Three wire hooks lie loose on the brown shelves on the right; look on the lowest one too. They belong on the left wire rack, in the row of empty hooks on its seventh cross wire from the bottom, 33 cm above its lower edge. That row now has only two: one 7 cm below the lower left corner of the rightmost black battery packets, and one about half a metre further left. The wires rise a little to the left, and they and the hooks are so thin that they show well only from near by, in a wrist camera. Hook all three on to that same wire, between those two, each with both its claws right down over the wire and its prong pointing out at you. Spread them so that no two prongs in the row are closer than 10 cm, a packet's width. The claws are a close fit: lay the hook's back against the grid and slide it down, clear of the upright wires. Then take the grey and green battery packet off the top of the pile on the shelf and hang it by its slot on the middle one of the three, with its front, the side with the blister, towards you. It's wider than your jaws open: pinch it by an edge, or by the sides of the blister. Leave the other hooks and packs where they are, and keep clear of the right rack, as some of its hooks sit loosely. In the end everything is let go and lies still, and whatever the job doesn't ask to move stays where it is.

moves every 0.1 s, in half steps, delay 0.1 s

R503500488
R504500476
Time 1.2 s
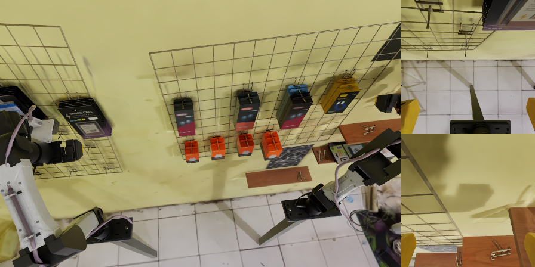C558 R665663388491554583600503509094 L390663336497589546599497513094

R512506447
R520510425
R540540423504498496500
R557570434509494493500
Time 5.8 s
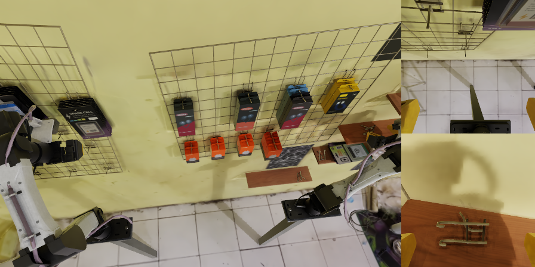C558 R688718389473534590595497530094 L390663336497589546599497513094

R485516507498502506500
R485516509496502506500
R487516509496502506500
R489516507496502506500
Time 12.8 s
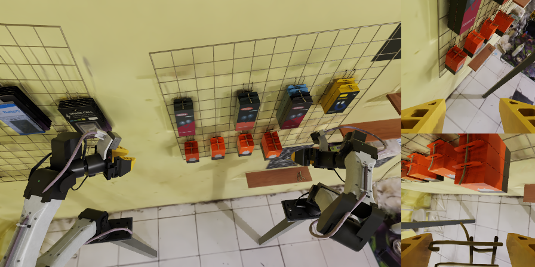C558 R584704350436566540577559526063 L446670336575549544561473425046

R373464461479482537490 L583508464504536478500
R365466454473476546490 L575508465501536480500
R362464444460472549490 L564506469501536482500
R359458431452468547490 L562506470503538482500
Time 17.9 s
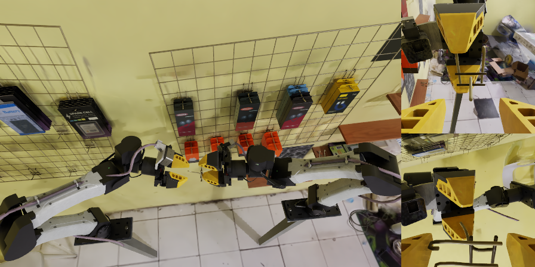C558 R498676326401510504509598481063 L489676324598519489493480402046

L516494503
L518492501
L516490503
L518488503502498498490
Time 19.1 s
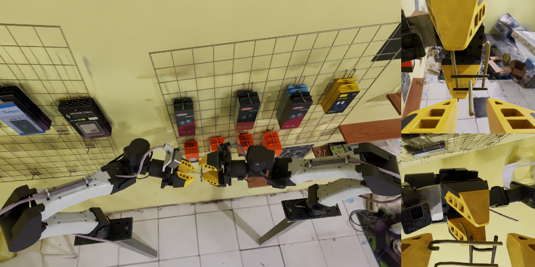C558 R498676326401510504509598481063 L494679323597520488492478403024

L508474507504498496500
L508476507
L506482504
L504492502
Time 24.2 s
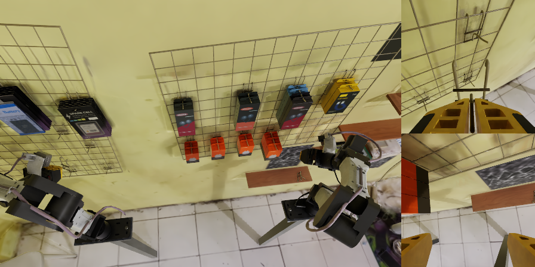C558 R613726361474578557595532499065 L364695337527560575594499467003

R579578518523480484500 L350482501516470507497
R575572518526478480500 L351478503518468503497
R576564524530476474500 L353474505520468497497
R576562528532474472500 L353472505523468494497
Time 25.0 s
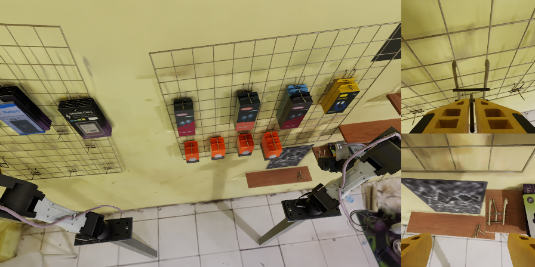C558 R645751373488564576598493521065 L308690338492550586598518499003

R548568532524476470500 L390486522527480486497
R528560530518482477500 L425492537523486482497
R508542527511488489500 L467496544518492479497
R498532524506492498500 L490498547513496481497
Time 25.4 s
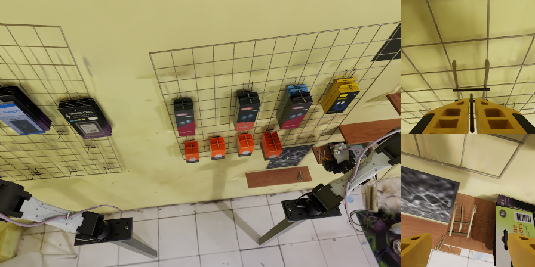C558 R653760378492557582592474528065 L290689341482542589598519511003

R491522519502494504500 L505500538509500483497
R491518515502496506500 L508504525507500484497
R493512508 L505508510505500488497
R494512504500500506500 L502508504505500490497
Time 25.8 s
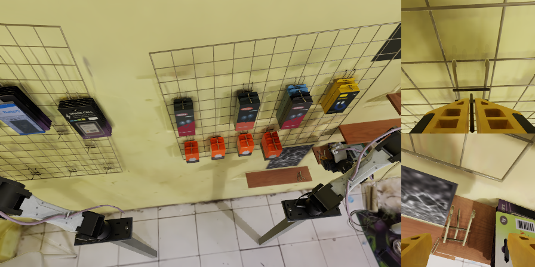C558 R653762381490556582591472530065 L291687346483540590598515512003

R494510502500500506500 L504510504503500492497
R494512502500500506500 L504510504502500494497
R494512502500500506500 L504510504502502494497
R492512499499500508500 L504510502502502494497
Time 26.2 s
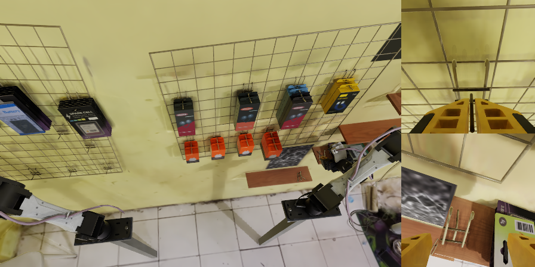C558 R653762381490556582591472530065 L290687346483540590598514512003

R494508500500500506500 L504510502502502494497
R498504502 L504506502
L506502502
L506500502
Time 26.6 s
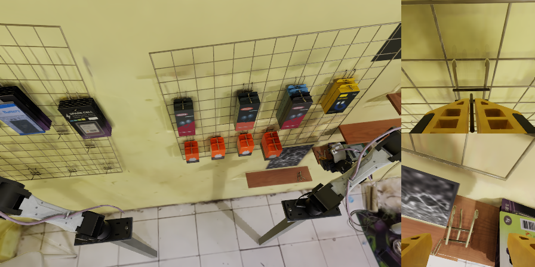C558 R652763381489556582592474530065 L290688347484540590599512512003

L504502500
hold
hold
hold
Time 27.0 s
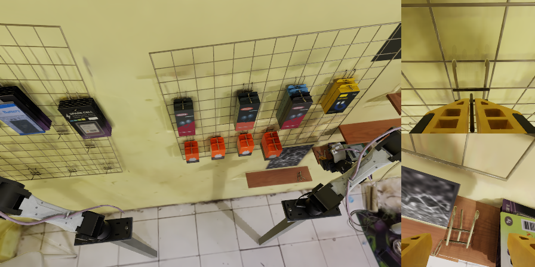C558 R652763381489556582592475530065 L291688347485539591599511512003

hold
L499502512500500502497
L500500526500502504497
L500502526
L499506516
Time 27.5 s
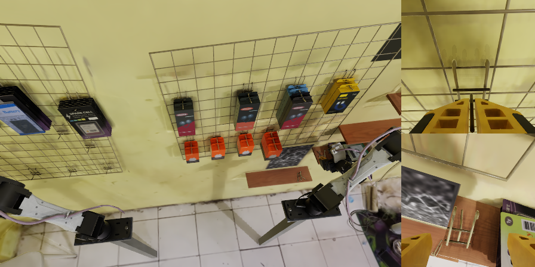C558 R652763381489556582592475530065 L291687350486538591599513509004

L494506504
L492506501
L492504503
L491502507
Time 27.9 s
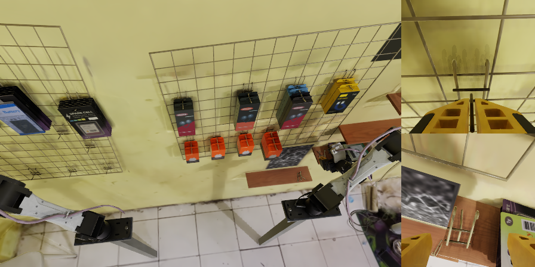C558 R652763381489556582592475530065 L291688351487538591599512509004

L491510507
L490518505496496502497
L490530501494496500497
L490540499494496498497
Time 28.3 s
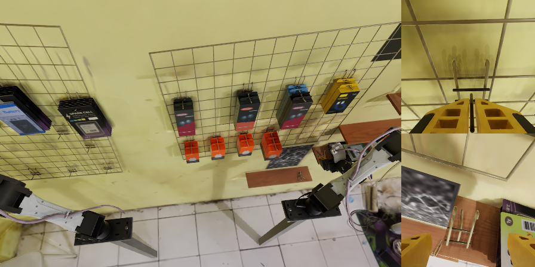C558 R652763381489556582592475530065 L291688352486538592599512510004

L490548495492494497497
L492552493492494495497
L494544494492496495497
L494534498492496497497
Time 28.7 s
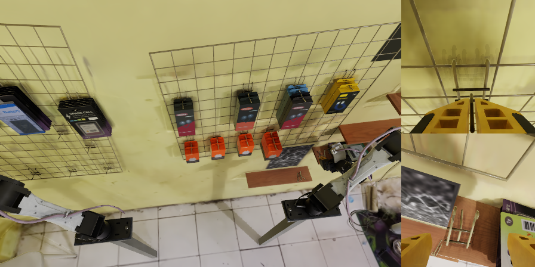C558 R652763381489556582592475530065 L290692351486538591599511510003

L492538497492494497497
L492544495490494497497
L492548493490494495497
L493552491488492495497
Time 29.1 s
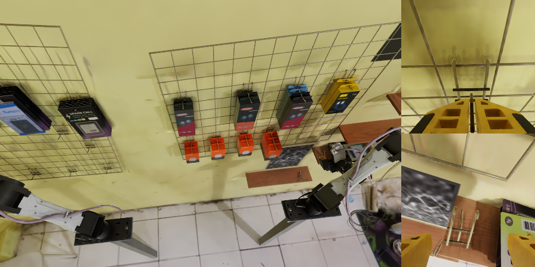C558 R652763381489556582592475530065 L290692351486538591599512510003

L493558491488492493497
L493556491488492493497
L493556489487492491497
L493556489487492491497
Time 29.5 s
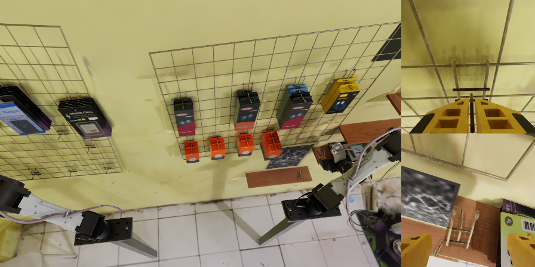C558 R652763381489556582592474530065 L290692351486537592599513509003

L493556489487492491497
L493554489486492493497
L493554489486492493497
L493552491488492493497
L493552491488492493497
L500500500500500500497
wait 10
R500502502500500500508 L498496500500500502527
R498504504500500500508 L496490500502500504527
R498506504 L496482502503500508518
R498506504 L498464504505502512500
R500506504 L500458504507504513500
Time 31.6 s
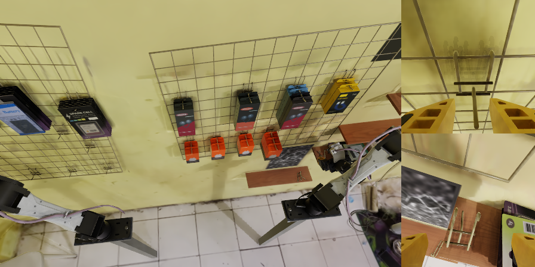C558 R652764382489556582592474531072 L289694351485538591599513510029

R502504504500502500500 L502458504507504513500
R502508506 L502458498507504513500
R501512508 L505458492507504511500
R499512508498504500500 L505458490505504510500
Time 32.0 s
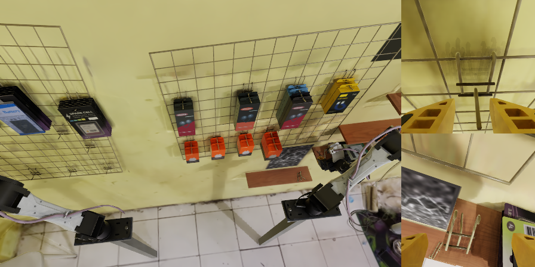C558 R651765383489555583591472531072 L289694351485538591599514510029

R499512508 L507456488505506510500
R499514508 L505452484507506513500
R500514504 L501446484509504517500
R502514506 L499442480509504517500
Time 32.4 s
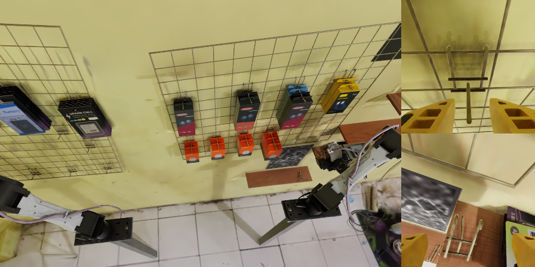C558 R651767385489555583591472531072 L290695350487540591599511510029

R503512508498504500500 L502442478509504517500
R501512508 L501440480509504517500
R501512508 L501436480511504517500
R501512508 L505434480511506517500
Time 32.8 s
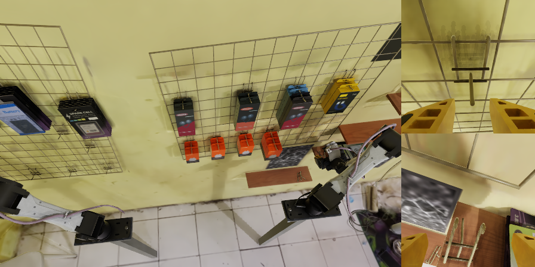C558 R650768386489555583590471531072 L290696348486540591599511510029

R503510508 L505434482511506517500
R501512508 L503430482511506519500
R501512510 L501428480511504519500
R501512508498504500500 L501428482510504521500
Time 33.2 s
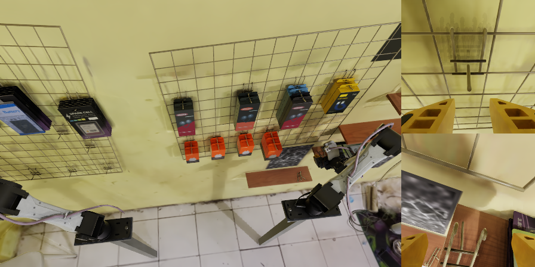C558 R650769388489555583590470531072 L291696345487540591599509510029

R503512508498504500491 L501426480510504521500
R503512508498504502491 L503424480509506521500
R503510508 L503424482509506521500
R504508506498504502487 L499422488510504525500
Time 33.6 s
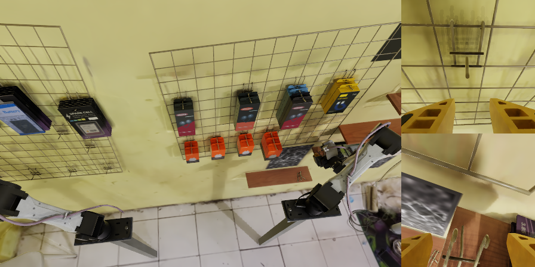C558 R650771390489554583590470531064 L292696343488541591599508510029

R504508506498504502487 L499426492510504523500
R504508502498504502494 L500430494510504521500
R504506500 L500430494510504521500
R504504498 L500430494511504519500
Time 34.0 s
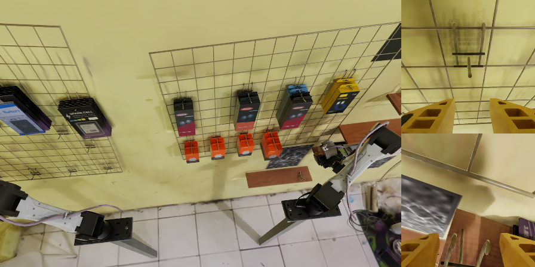C558 R650772391489555583590470531051 L291695342487540591599510510029

R504502498 L500430494511504519500
R504502498 L500434496509504519500
R504502498 L502448498507502515500
L502472500503502508500
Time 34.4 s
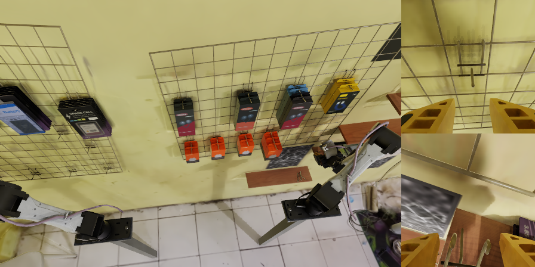C558 R650772391490555583591471531051 L291687342486535592598517509029

L500496500
L498508500
L498512500
L498512498
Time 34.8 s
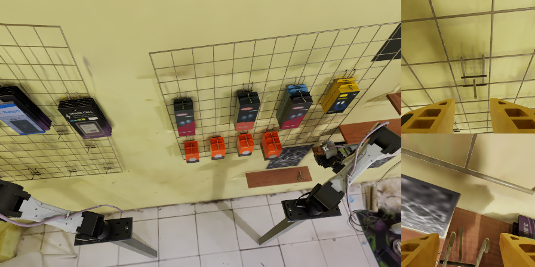C558 R650772391490555583591471530051 L291685342486534593598519508029

L498512498
L498512500
L498510500
L498510500
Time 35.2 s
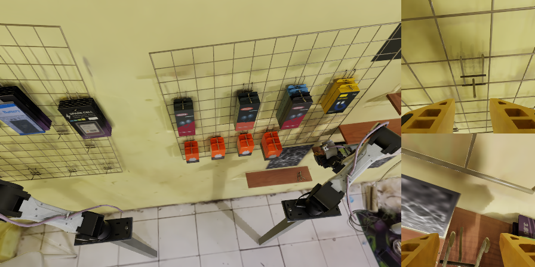C558 R650772391490555583591471530051 L292685342486534593598518508029

L498510500
L498510500
L498510500
L498510500
L498508500
L498506500
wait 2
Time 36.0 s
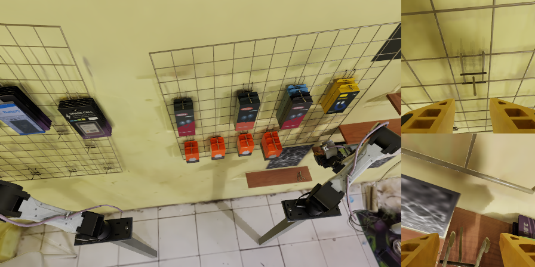C558 R650772391490555583591471530051 L291686342486535593598518509029

hold
hold
R500500500500500500460 L512498499500500500516
R500500500500500500460 L524498500498502498516
R500500500500500500464 L554498496496504494508
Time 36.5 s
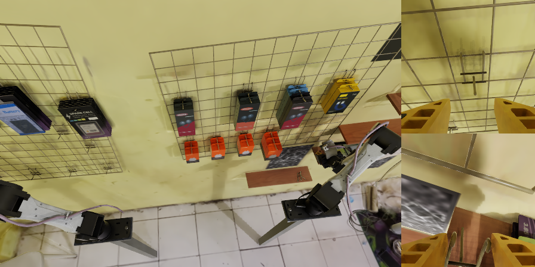C558 R650772391490555583591471530037 L292687342486535593598517508045

R500500500500500500464 L583494494494506494500
R500494500500500500464 L617482491494508498500
R500486500 L639470490494510502500
R503478480 L651474489494512502500
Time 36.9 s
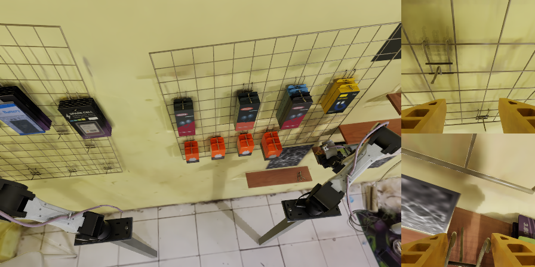C558 R650772391490555583591471530037 L308688340493540591600506505045

R507468460 L653484491494514502500
R495436433496498502490 L653496493494516500500
R484404421496494504490 L653504495494516500500
R459374435500488504490 L650506501494518500500
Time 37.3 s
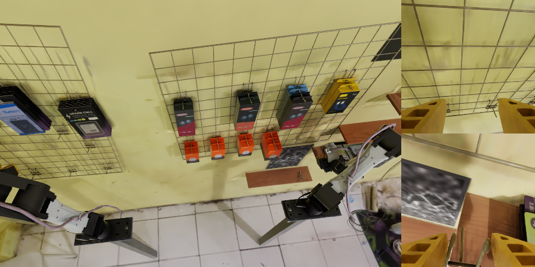C558 R647767379487562578594483530037 L332687337500543590600499500045

R442366450502486502490 L652506507496520500500
R415376454500484506490 L653508513496522498500
R405388453495486510490 L655512513496524496500
R401400457493486510490 L655514515496526494500
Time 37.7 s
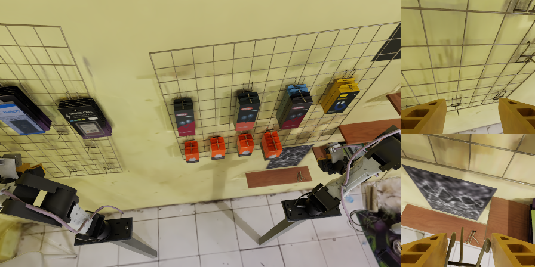C558 R635747369477565573593493535037 L357688339512546588599495489045

R400410463491486509490 L653518517497526492500
R400414469487486509490 L653520515497528492500
R404418469483488511490 L655520513497528486500
R408410467481492509490 L654514509497530482500
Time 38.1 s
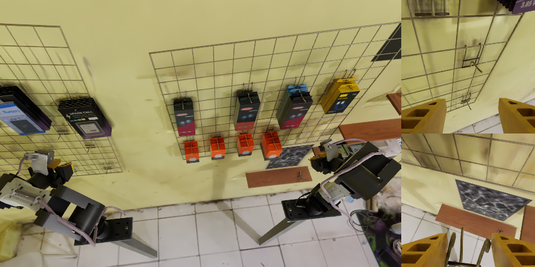C558 R616732362464568564590505544037 L383690342529547583595494471045

R416398468481496507490 L652510507496530478500
R420388470488498503490 L650506501496534474500
R414392466490498505490 L653504493492536467500
R396404462495494514490 L651500487487540461500
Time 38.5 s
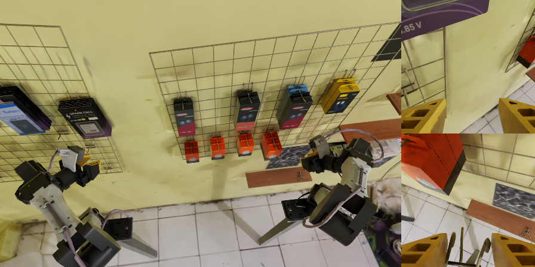C558 R598715354456572553585514551037 L409689344550542575584495447045

R386412464502490522490 L648498483481542456500
R376422471505482540490 L644494481473544454500
R367426478504476552490 L642490478467546455500
R361424480502468560490 L640488474463546459500
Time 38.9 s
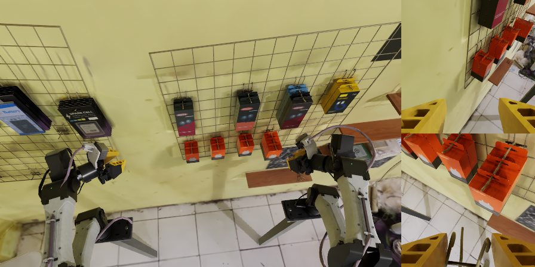C558 R578702351438561550572517568037 L434684343578531554560484421045

R356430467489460561490 L638492472459546463500
R361440460480458555490 L635496468454542471500
R365442460479456547490 L633498464454538477500
R368452464479458537490 L633494468461530483500
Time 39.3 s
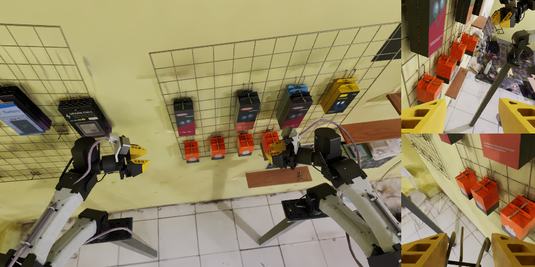C558 R552685347411532531540527587037 L459679339595520522528469409045

R370460470484462529490 L632490474467522486500
R370468470488466525490 L632486480473512488500
R370468470494470524490 L631478486479506488500
R388470468496478522490 L613476494487498491500
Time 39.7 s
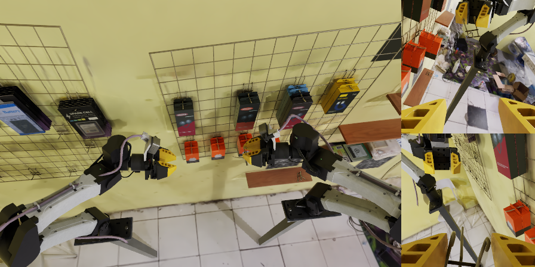C558 R528677342401515505510533594037 L484679334599516502509456411045

R406468467497482520490 L594484501488494493500
R436464475499490518490 L566490507492490495500
R453464483499494514490 L548490508496490496500
R471472490499500510490 L529488508498492496500
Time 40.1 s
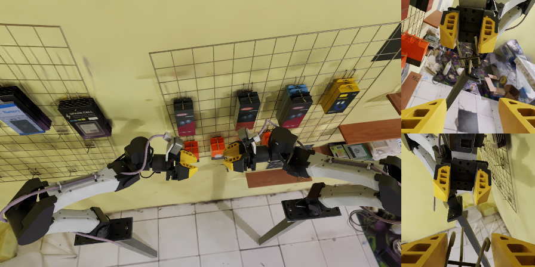C558 R516677336400507494497535594037 L497680333599515501509452413045

R478472494499500508490 L522484506500494496500
R486472501501502508490 L512482503500494496500
R492474505502504506490 L508480501502496494500
R494474506504504506490 L504482500502496494500
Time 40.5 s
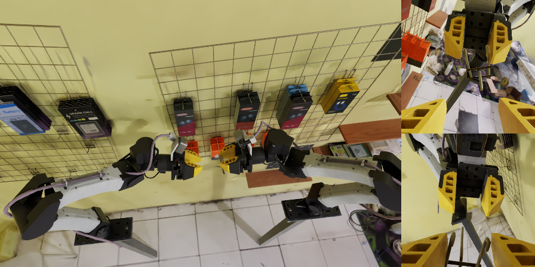C558 R514677335400506492495536593036 L499680334599516503510451413045

R494474504504504506490 L504482500
R494474504504504506490 L502484498
R494474504504504506490 L502484498
R496478504502502504490 L502486498
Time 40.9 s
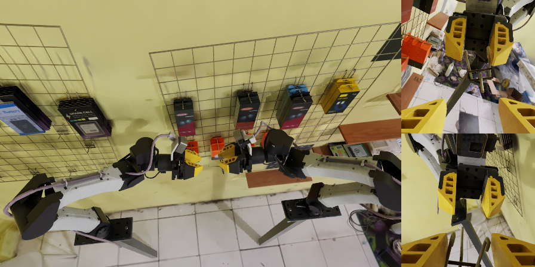C558 R513675335400505493495535594036 L499680334599515504511452413045

R498486504 L500488498
R500492502 L500490498
L500490500
L498490498
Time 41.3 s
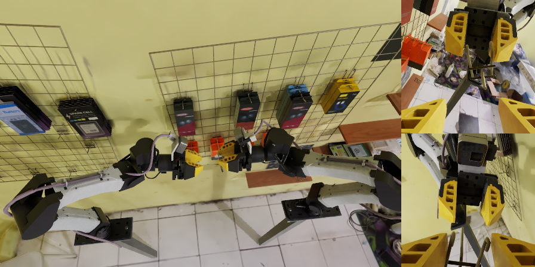C558 R512673335400504494495535594036 L500679334599514504511451413045

L498492498
L498494498
hold
hold
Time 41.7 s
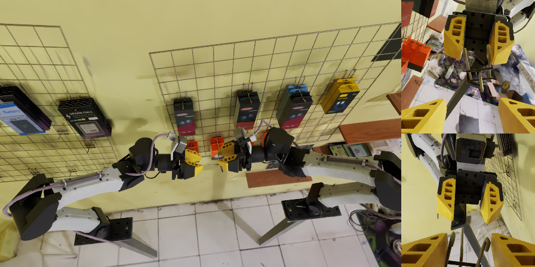C558 R512673335400504494495535594036 L499678334599513505511452413045

hold
L506500498496500500500
L512500495492500499500
L512500497492500499500
L514504499490498499500
L516510501488498499500
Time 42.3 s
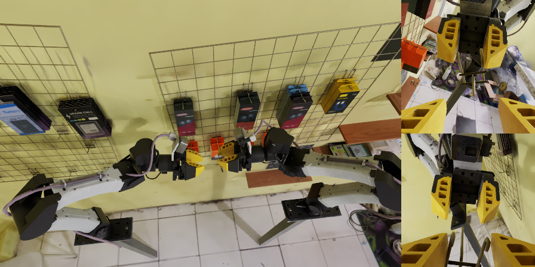C558 R512673335400504494496535594036 L501676332599511503509450414045

L516514501488498501500
L518520503488498503500
L520518503488498503500
L518516505490498503500
